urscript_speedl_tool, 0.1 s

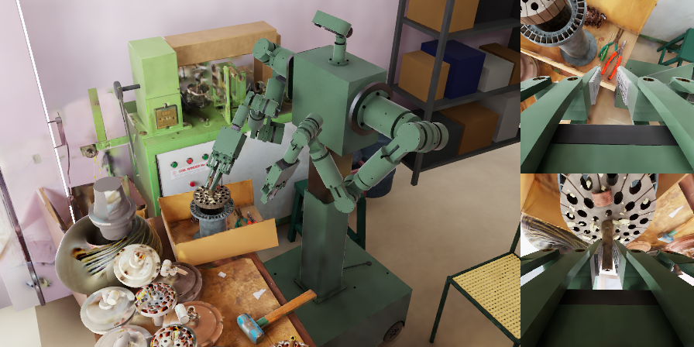R -177 1106 1542, -40 71 -58, 83 1 -56, 16. L 27 1149 1526, -29 91 30, 72 0 70, 25. Camera 1374, 0 56 83, 100 0 0

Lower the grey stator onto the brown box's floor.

speedl(in_tool([0.005, -0.006, 0.002, 0.00, 0.00, 0.00]), a=5) # right
rq_move(255) # right
speedl(in_tool([0.000, 0.000, 0.000, 0.00, 0.00, 0.00]), a=5) # left
rq_move(174) # left
